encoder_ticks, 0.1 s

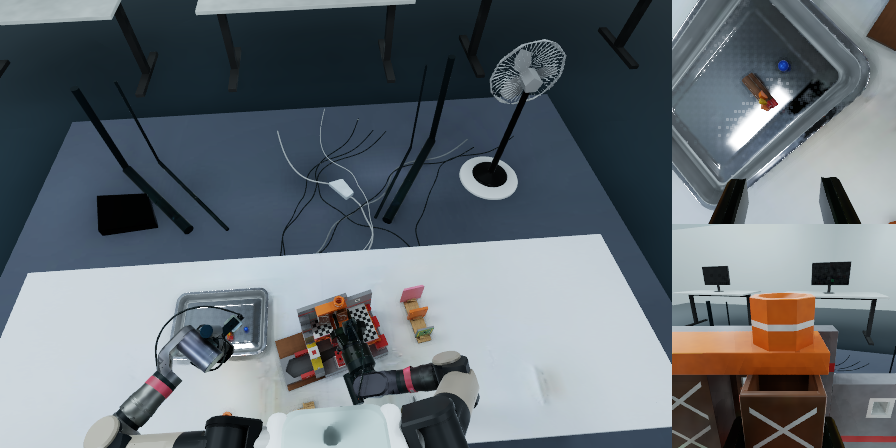R joints -54 -38 86 -96 64 73 29, 411 -50 162, 96 27 -1, 27 -96 0, 36. L joints -16 76 -7 -123 54 71 93, 346 344 169, 35 0 -94, -66 -71 -25, 46. Camera -96 -14 1426, 57 -3 -82, -8 -100 -2
1433,1613,3028,960,2777,2880,2377,36,1870,2907,1970,645,2665,2857,3104,46

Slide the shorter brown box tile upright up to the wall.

1429,1617,3024,966,2773,2875,2378,0,1870,2907,1970,645,2665,2857,3104,46
